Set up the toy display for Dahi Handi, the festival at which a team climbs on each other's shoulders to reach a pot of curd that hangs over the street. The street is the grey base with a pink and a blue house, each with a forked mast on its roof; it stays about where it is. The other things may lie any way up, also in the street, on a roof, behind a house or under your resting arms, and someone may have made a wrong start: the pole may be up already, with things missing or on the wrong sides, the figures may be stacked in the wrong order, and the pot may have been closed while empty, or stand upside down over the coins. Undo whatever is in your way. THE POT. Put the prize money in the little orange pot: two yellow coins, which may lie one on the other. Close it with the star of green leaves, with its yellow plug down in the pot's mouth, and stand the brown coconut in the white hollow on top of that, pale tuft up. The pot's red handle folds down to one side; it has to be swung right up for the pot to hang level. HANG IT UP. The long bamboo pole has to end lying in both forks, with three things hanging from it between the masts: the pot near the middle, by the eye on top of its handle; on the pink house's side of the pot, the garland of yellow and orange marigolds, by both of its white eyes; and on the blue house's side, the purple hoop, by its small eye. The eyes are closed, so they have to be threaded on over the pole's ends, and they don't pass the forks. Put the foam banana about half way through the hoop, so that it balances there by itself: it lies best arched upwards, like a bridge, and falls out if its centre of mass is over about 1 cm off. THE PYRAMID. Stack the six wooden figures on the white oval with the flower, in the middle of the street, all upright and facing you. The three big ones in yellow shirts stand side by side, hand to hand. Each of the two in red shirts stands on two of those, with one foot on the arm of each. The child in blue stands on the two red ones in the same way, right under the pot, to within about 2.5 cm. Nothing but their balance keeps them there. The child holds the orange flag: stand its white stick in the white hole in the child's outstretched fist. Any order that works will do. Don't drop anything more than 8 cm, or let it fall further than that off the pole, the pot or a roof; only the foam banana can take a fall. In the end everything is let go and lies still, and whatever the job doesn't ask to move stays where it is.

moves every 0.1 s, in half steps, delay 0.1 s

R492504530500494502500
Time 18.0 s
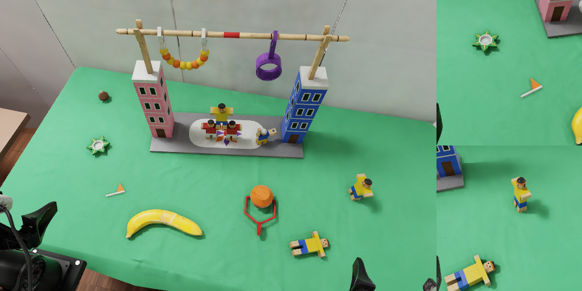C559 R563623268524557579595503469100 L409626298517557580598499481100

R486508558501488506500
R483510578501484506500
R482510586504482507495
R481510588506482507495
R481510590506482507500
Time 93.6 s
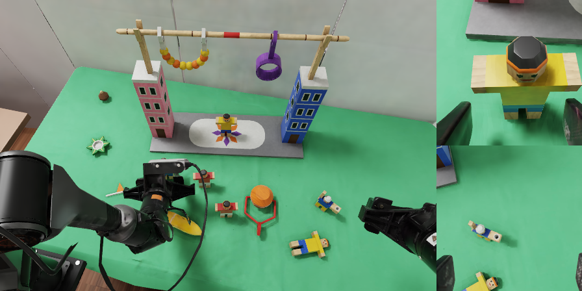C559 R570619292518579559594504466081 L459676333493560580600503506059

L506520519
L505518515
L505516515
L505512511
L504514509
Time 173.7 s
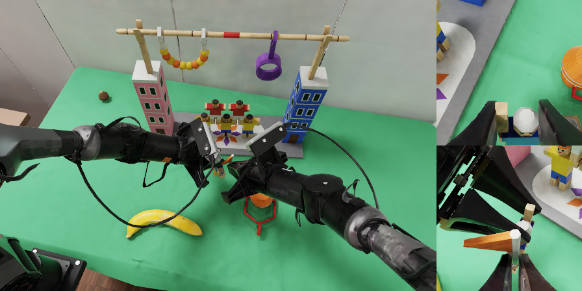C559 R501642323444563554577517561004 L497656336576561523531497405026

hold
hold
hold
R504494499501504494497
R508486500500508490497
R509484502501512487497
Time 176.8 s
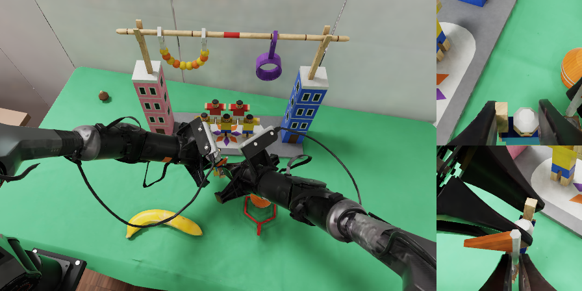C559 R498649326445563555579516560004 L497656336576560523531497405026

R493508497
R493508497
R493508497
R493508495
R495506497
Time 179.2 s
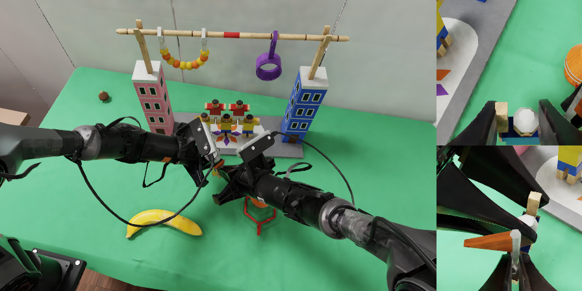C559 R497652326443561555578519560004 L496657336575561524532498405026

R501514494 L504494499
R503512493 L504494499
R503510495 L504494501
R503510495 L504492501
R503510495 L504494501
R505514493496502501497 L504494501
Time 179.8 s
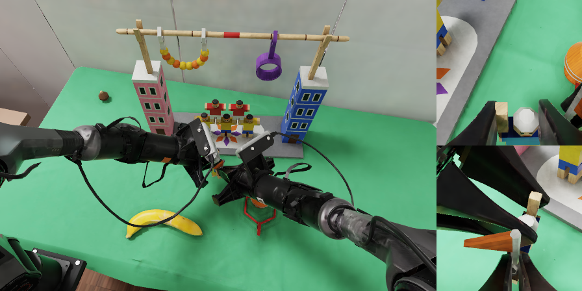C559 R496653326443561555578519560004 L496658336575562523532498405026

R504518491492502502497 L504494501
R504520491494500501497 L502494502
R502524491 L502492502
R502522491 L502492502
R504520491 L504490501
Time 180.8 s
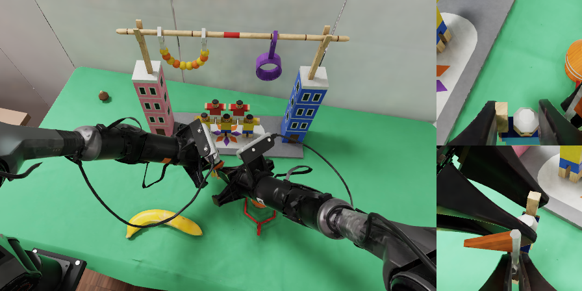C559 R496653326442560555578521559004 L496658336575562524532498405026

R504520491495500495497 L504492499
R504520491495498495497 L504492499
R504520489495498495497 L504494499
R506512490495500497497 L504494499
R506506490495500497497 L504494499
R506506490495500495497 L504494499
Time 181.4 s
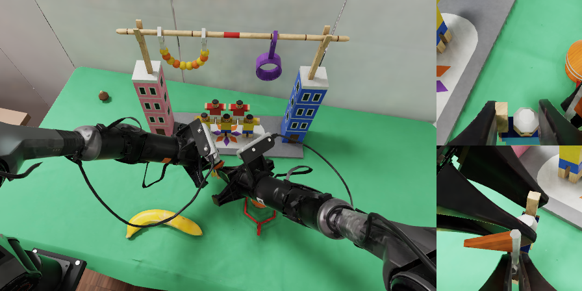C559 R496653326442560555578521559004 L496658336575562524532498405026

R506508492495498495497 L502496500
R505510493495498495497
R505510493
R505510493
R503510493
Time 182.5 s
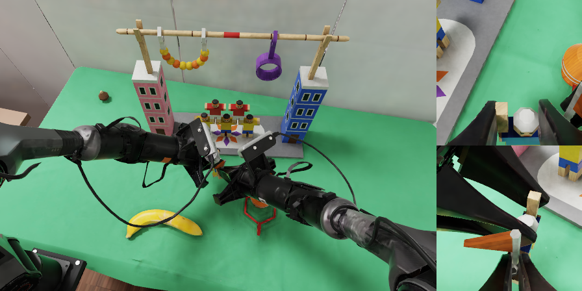C559 R497652325442562554578522559004 L497657336576561523531497405026

R508492488 L497506503
R504498491 L493510504
R505502493 L490514502
R505502493 L490514502
R505502493 L492514502
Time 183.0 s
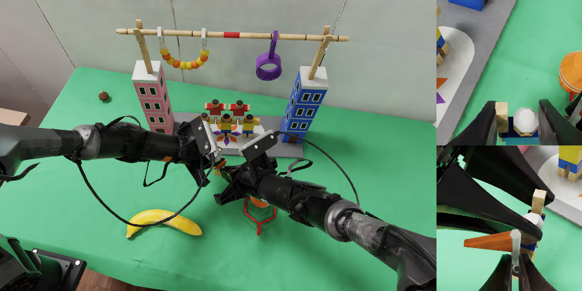C559 R497650324442562553578522559004 L498655336577560523531497405026

R505502493 L492514500
R505502493 L492512502
R505502495 L494512501
R505502495 L494512499
R503502495 L494510499
R503502497 L494510501
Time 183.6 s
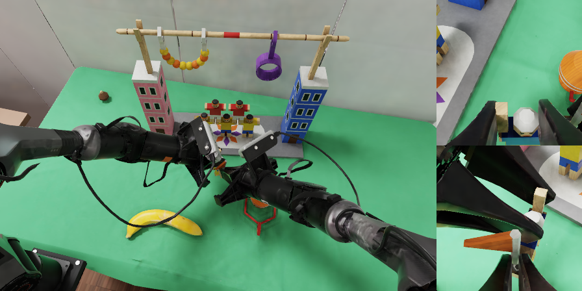C559 R498651324443563553578522559004 L497656336577560523531497405026

L496508501
R498492502 L495506503
R498494502 L495506503
R498494502 L495506503
R498494502 L495506503
R498494502 L495506503
R498494502 L495506503
R498494502 L497506503
R498494502 L497504503
R498494502 L497504503
R498496502 L497504503
R498496500 L497504503
R498496500 L497504503
R498496500 L496504501
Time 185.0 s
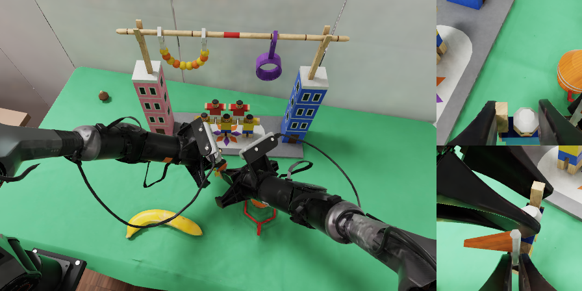C559 R498651323443564552578521559004 L498656335577560522530497405026

L498504500
L498504500
R497500503
R497500507
R495502507
R494504510
R496504509
R495504507
R497502507
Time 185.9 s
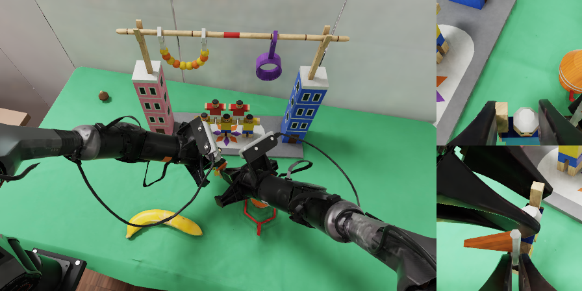C559 R498651324443563553578521559004 L497656336577560523531497405026

R497502507
R497502507
R497502507
R497502505 L501500496
R499500504 L503500495
L503498495
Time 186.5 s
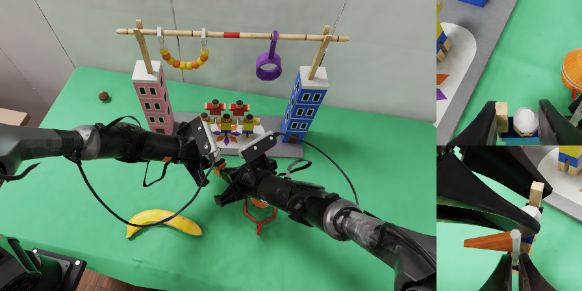C559 R497652324443563552578521559004 L497656336576560524532497405026

L503498495
L503500495
L503500495
L503500495
L503500495
hold
R498500502
R498504502
R498504502500500500516
R498502500500500502517
R498500500500500502511
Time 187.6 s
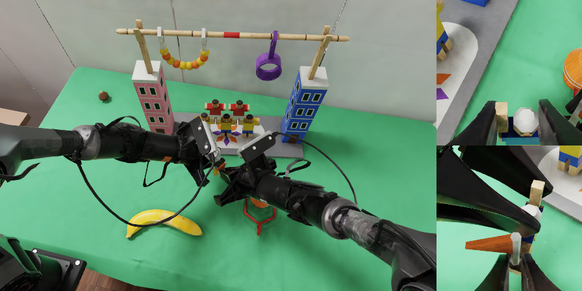C559 R497653324443564552578521560018 L497656336576560524532497405026

hold
hold
hold
hold
hold
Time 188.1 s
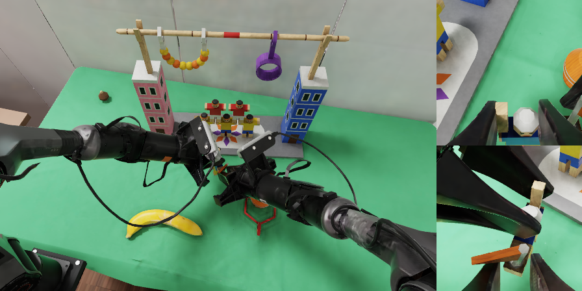C559 R497652325443563552577521560019 L497656336576560524532497405026

hold
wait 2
R517490484 L506478517502486498490
R532482468 L512456534503470497490
R547472453500512498500 L517438549503458495490
R554468449502522498500 L517422558505450493490
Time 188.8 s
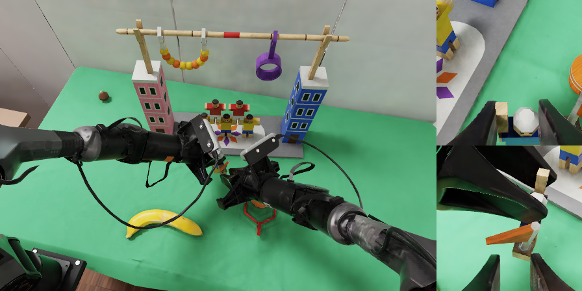C559 R500650320443563553578521559019 L498653340573561532542498409026

R568470456503536493500 L515420558505450493490
R578474462500544490500 L511422557505450493490
R588476470497546488500 L508426554505452493490
R592476473497546486500 L507428550504454491490
R577482479495536489500 L504442538505464493490
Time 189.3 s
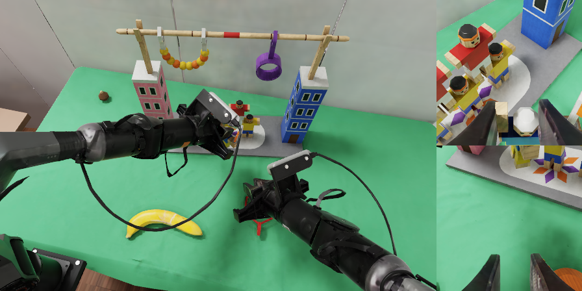C559 R515643313462564566591516537019 L500641350560557556569500427026

R575482479494534491500 L502448534505468493490
R581478478492534494500 L501452533505468495490
R587476474492532492500 L502452534505468495490
R586476471490530492500 L499456533503468495490
R586470471490530492500 L495462534503466495490
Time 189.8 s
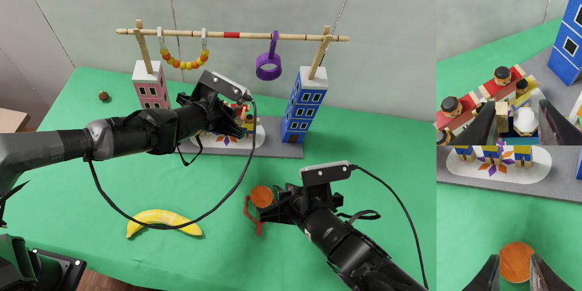C559 R530639309480568570598513515019 L501632357549553569582499443026

R586464472492530494500 L495464532503466495490
R563472480495522495500 L495472524501474496490
R563472478495520495500 L493474524502476498490
R568466474493522495500 L493476524503474497490
R577460470493526495500 L492474526503470497490
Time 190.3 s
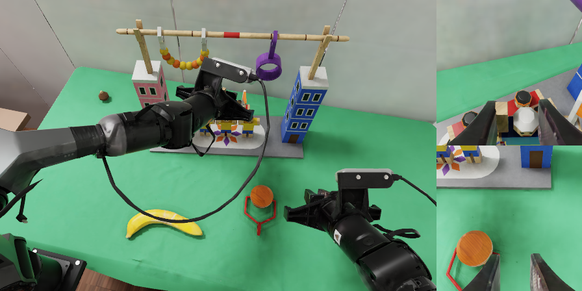C559 R544633305494572569599510498019 L500628361536552577591497459026

R556470475493518497500 L493478522503476497490
R557470471493518495500 L493482524504476499490
R562466468491520496500 L495486526504472499490
R571458461491524496500 L496488528504468501490
R553468470493518497500 L496488519502474500490
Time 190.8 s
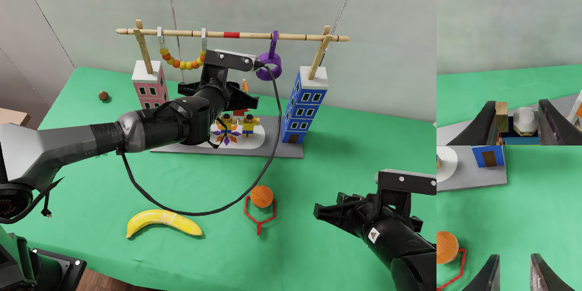C559 R558626300506575566598508482019 L500626366522551583597499476026

R546470467493516497500 L496490517502476500490
R546470467493516497500 L497490515504478499490
R546470467493516497500 L499490513504478501490
R539472471495514497500 L498492511504480501490
R529478475495512497500 L498490509504484501490
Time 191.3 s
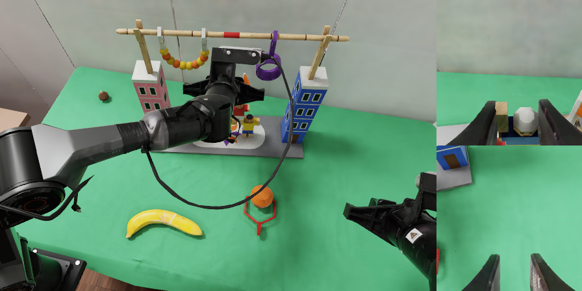C559 R567621295515578561595505470019 L500627369509550586599500489026

R524480478496510499500 L497488507504486499490
R517486484498508498500 L497488505504490499490
R510490490 L498494502502492498490
R503492493 L498500502
R503492493 L498504502
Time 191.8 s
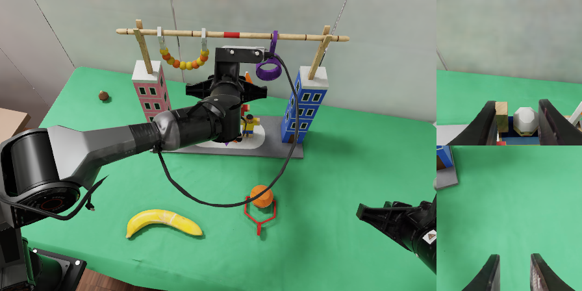C559 R570620293518578559594504467019 L500628370504550586600501494026

R503492493 L498506500
R503494493 L498508500
R503496493 L498504502
R501498496
R502498498 L501492504
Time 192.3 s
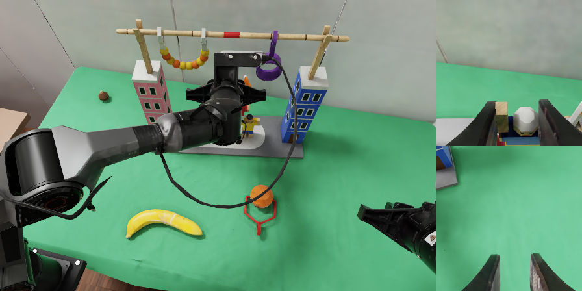C559 R570619292518578559594504466019 L499631370503551586600500496026

L500490502
L501490504
L500492502
L500494500
hold
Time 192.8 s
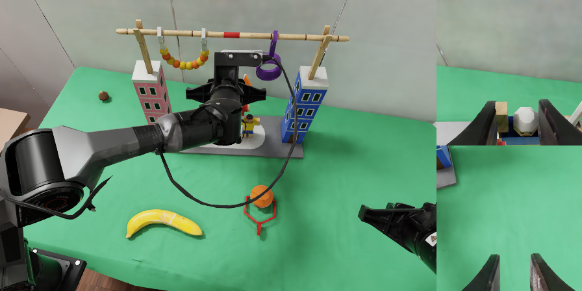C559 R570619292518578559594504466019 L499630370503550587600500496026

hold
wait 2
L498508500500498500490
L495516503
L497516503500496500490
L497518503
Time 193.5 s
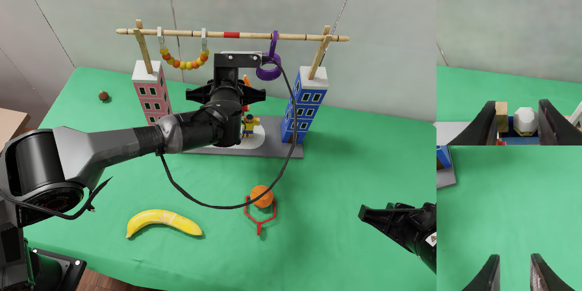C559 R570619292518578559594504466019 L499631370502549587600500497026

L498520502
L498518502
L500520502
L500522500
L500518502
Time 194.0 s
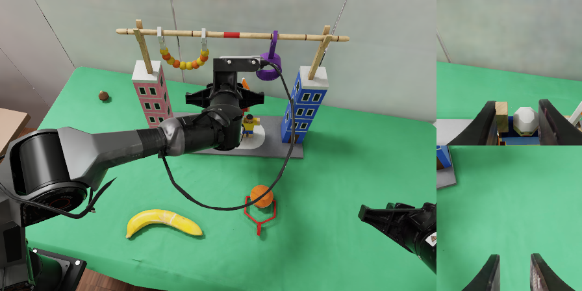C559 R570619292518578559594504466019 L498634370501549587600500499026

L502514502
L502508502
L500506502
L500506502
L500506500
L500504500
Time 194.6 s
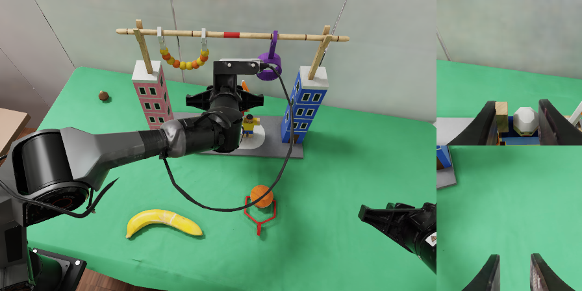C559 R570619292518578559594504466019 L498635370501549587600500498026

hold
hold
hold
hold
R491524514503494505517 L500500502500500500514
R480548531506488509517 L500500502500500500514
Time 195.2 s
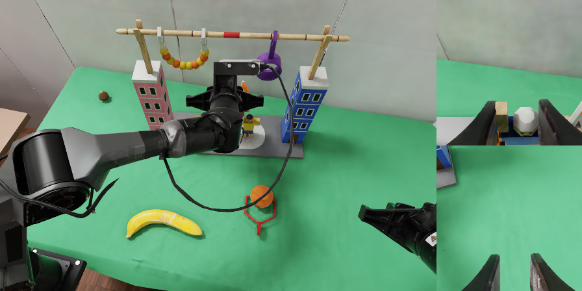C559 R570619292518578559594504466028 L498635370501550587600501498027

R474560539508486510508 L500500502500500500512
R469566544510486510518 L499492488
R467570546510486510518 L499484476
R465574547510484510508 L498478466
R473554535508488506500 L497476470
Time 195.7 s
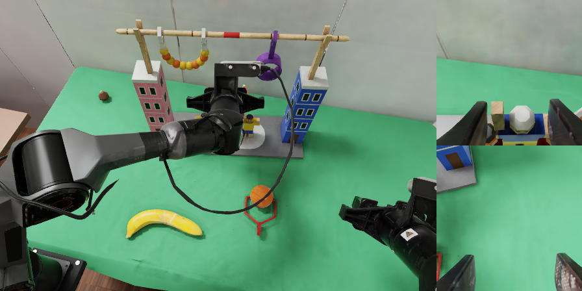C559 R564632299507575566596513475053 L499635368503550587600501497039

R471552533508488506517 L492472465
R465558535508490506517 L489470459
R457570536508488506508 L487468452
R469552525505492505500 L489476461
R464548524504494501518 L471476461492500500500
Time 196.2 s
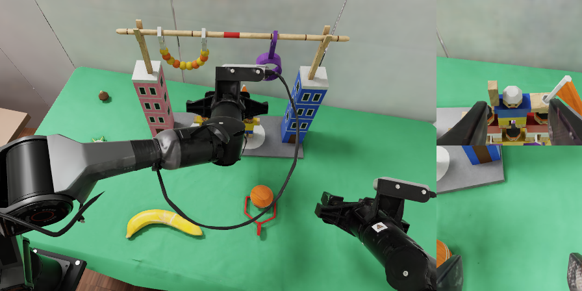C559 R556643306497572569597520484069 L500629361504549587600500496039

R454552525502496500518 L454474459484504500500
R448556524502496500508 L447472455482506500500
R445552519 L436474463482508500500
R446544516500500498500 L426478470482508500500
R465530510499504494500 L447488481486506501500
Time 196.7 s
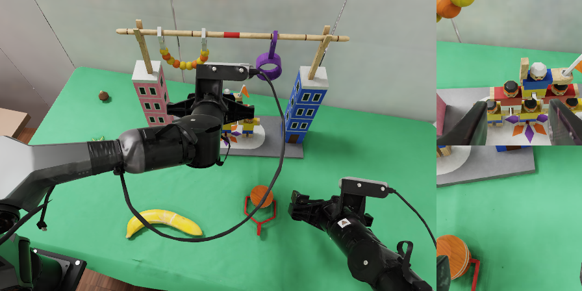C559 R544652311492571570597521490087 L489624353506557582600500492039

R468532505496504491500 L443488484488504501500
R458534503493506487500 L432490482488504501500
R444536504493506487500 L419488479485506499500
R440534507493506485500 L414486480485506499500
R466524504495506489500 L444492486489504498500
